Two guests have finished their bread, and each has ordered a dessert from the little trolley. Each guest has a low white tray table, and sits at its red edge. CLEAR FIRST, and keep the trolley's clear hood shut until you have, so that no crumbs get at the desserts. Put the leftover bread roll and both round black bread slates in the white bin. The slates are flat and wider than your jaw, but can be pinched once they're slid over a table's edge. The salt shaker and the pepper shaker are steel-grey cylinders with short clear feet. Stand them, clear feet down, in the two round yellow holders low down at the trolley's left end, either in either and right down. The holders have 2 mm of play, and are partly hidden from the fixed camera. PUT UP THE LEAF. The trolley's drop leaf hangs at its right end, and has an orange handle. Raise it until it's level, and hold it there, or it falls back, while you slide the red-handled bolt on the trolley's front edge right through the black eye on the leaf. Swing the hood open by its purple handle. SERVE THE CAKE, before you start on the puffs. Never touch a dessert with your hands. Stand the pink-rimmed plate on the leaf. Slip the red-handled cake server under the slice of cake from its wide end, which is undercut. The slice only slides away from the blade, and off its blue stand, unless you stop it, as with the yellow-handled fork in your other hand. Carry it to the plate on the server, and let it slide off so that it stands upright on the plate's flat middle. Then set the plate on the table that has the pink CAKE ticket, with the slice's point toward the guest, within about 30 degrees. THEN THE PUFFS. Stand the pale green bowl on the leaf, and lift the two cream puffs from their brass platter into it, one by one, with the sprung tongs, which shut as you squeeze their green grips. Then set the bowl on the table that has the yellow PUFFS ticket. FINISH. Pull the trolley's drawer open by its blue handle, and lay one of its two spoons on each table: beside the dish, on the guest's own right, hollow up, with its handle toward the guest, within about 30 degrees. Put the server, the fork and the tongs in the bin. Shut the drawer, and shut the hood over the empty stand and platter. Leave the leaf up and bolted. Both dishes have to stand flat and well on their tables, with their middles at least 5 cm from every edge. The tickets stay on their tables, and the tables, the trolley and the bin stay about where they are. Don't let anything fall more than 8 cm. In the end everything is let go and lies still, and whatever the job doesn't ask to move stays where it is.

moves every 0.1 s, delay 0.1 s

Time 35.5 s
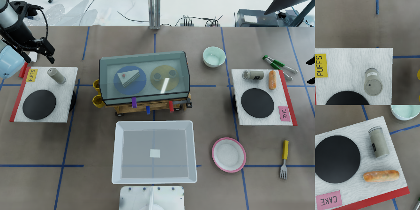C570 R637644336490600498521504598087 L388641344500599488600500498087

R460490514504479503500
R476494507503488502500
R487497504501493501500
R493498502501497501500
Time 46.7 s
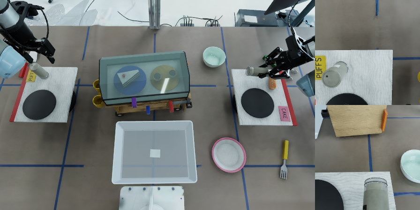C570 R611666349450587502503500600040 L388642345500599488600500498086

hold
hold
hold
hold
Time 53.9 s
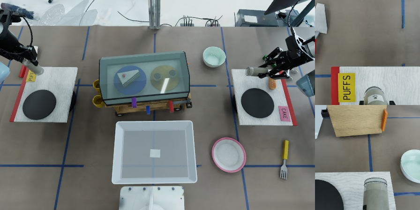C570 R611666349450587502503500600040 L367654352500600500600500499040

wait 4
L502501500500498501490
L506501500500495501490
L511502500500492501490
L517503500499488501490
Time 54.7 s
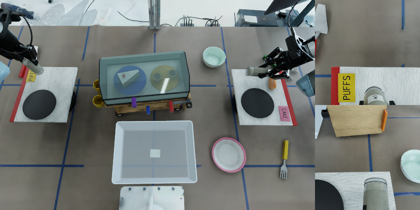C570 R611666349450587502503500600040 L367653352500600500600500501040

L522503500499484500490
L526503499499481500490
L530504499499477500490
L534505498500474501490
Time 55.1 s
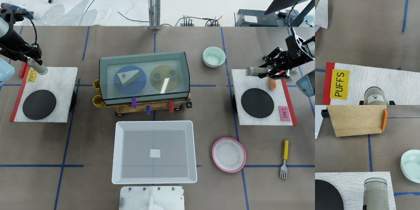C570 R611666349450587502503500600040 L372654352500600500599500513040

L538505498500472501490
L541505497500470501490
L544505496500468501490
L547505495500466501490
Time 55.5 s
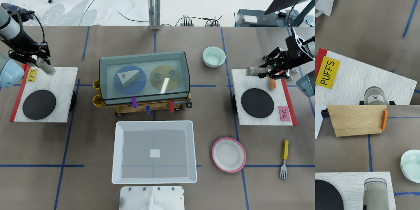C570 R611666349450587502503500600040 L382655352499600500592501538040

L549504494500464501490
L550504494500463500490
L551504493500462500490
L552504492500462500490
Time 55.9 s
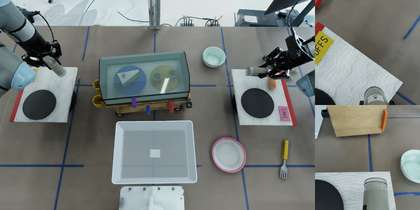C570 R611666349450587502503500600040 L392656351499600500579501561040

L552504490500462500490
L551504489500462500490
L551503489500462500490
L550503488501463500490
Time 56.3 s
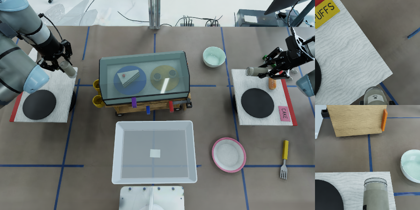C570 R611666349450587502503500600040 L404656349499600499556501583040

L548503488501464500490
L546502487501466500490
L543502487500468500490
L541502488500470500490
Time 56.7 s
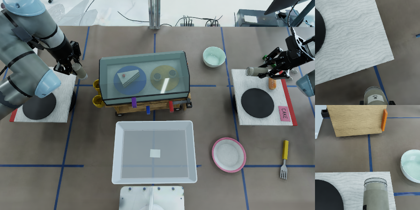C570 R611666349450587502503500600040 L415657346499600500529500596040

L537501488500472500490
L534501489500475500490
L529501490500478500490
L525501491500482500490
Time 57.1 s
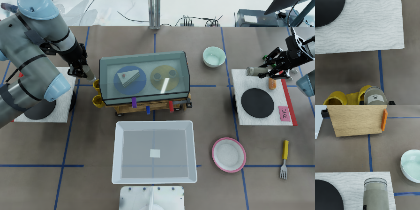C570 R611666349450587502503500600040 L425657343499600500503500600040

L520501492500486500490
L515501494500490500490
L510501496500493500490
L506501497500496500490
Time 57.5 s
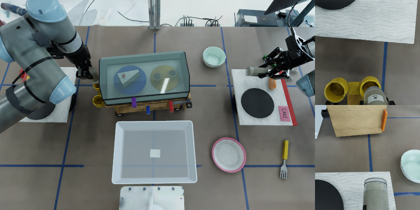C570 R611666349450587502503500600040 L429657342499600500491500600040

L503501498
L502501499
hold
hold
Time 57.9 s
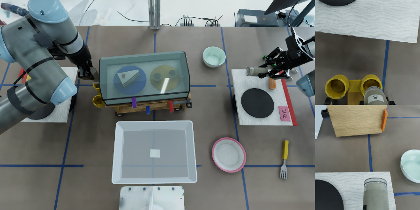C570 R611666349450587502503500600040 L430657341500600500489500599040

hold
hold
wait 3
R500499500500500495490
R499499499500500490490
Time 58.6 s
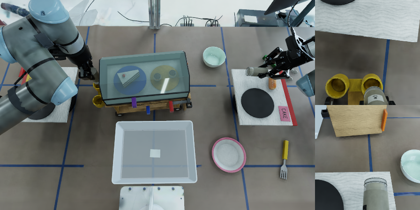C570 R611666349450587501503500600040 L430657341500600500490500599040

R499498499500499485490
R499498497499499482490
R499498497499499481490
R500498496499500480490
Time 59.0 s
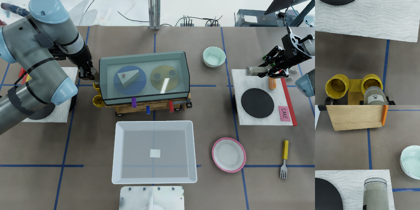C570 R611665349459591502503500600040 L430657341499600500490500599040

R500497496499500479490
R500497496499500478490
R499497496499500477490
R498496496499499477490
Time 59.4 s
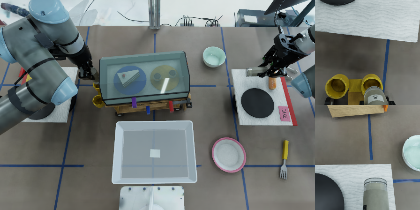C570 R611664349478598501504500600040 L430657341499600500490500599040

R498496496499499476490 L499503501494500500490
R498496497499499476490 L498506502488501501490
R499495497499499476490 L497509504482501501490
R499495497499499476490 L496510506478501502490
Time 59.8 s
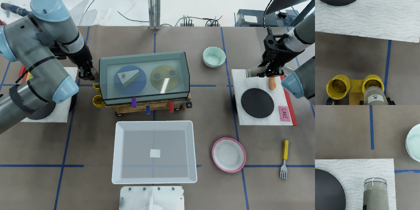C570 R611663348497600500503500600040 L430659341499600494490506599040

R499495498499500476490 L496511506477501502490
R498495498499500477490 L497510506477500502490
R498496498499500481490 L498508505481500501490
R498496498500499480490 L499508504487500501490
